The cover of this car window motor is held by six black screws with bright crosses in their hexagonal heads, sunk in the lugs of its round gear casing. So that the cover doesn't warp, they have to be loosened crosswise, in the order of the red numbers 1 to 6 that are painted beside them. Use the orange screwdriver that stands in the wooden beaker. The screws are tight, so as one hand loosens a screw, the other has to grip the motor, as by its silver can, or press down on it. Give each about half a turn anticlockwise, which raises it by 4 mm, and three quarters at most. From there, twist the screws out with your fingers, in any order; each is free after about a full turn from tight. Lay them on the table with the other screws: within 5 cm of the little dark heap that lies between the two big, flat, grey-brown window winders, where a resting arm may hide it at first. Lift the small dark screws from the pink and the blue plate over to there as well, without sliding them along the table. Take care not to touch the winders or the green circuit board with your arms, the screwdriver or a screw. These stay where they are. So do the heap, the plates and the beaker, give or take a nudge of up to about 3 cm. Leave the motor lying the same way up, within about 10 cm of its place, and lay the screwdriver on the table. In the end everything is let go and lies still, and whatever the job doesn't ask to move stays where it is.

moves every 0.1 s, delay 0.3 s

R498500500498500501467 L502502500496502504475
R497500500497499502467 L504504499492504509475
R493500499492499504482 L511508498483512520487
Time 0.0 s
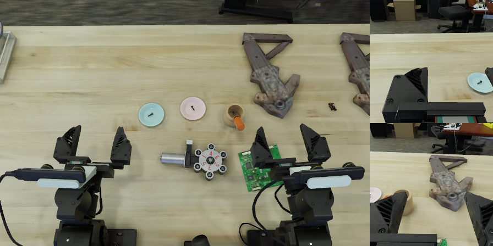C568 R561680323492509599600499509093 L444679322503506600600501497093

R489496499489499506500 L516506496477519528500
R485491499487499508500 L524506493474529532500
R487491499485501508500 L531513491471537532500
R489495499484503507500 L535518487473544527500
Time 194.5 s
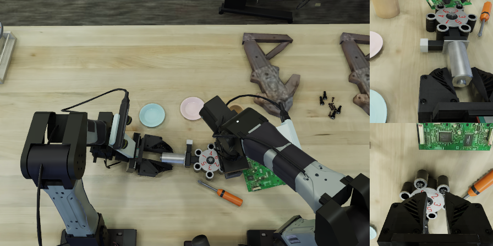C568 R526708306498600503521503402026 L490716310595529492492499400029

R506502486495501498500
R506501487495501498500
R506501487495501498500
R506501487495501498500
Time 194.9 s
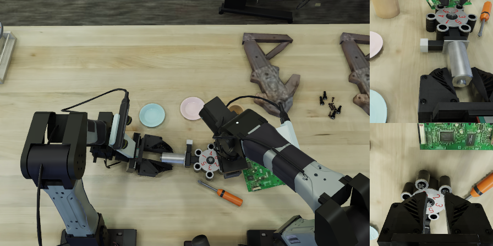C568 R525709306498600504520504402026 L490716310595529493492500400029

R506501487495501498500
R506501487495501498500
R506501487496500498500
R506501488496500497500
R506501488496500497500
R506501488496500498500
R506501489496499498500
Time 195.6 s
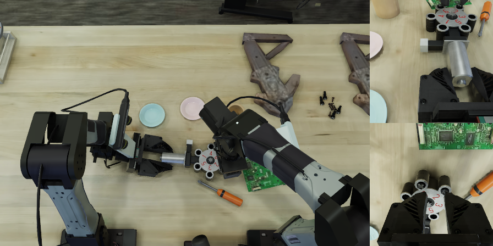C568 R525710306498600503519504402026 L490716310595529493492500400029

R506500489496499498500
R506501490496499498500
R505501491497499498500
R503501494
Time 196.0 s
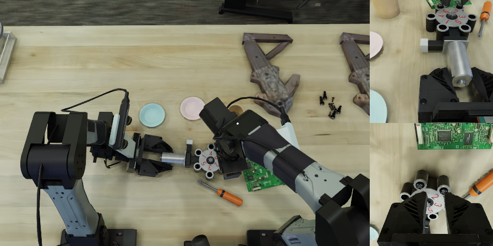C568 R525709306497600503519504402026 L490716310595529493492500400029

R496497508503500501500
R495497510504500502500
R495497510504500502500
R495497509503500501500
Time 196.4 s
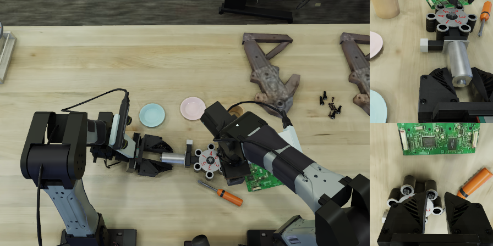C568 R528710301501600497519497402026 L490716310595529492492500400029

R495497509503500501500
R495497509503500501500
R496498509503500501500
R497499507
R498500506
R499500505
R499500505
R500501503
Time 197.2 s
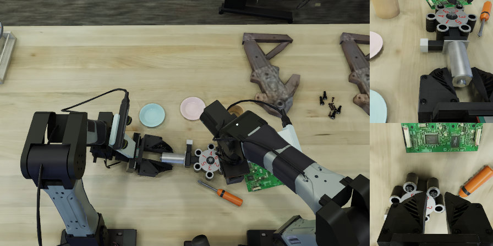C568 R527710302500600498519498402026 L490716310595529492492500400029

R500501502
hold
hold
hold
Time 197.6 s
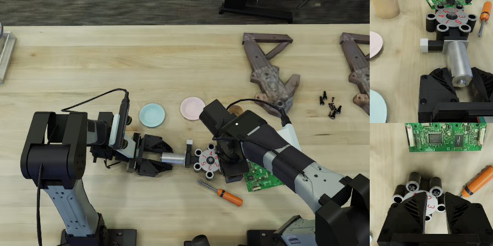C568 R527710303500600499519500402026 L490716310595529492492500400029

hold
R501500499500500500491
R501500499500500500491
R501500499500500500495
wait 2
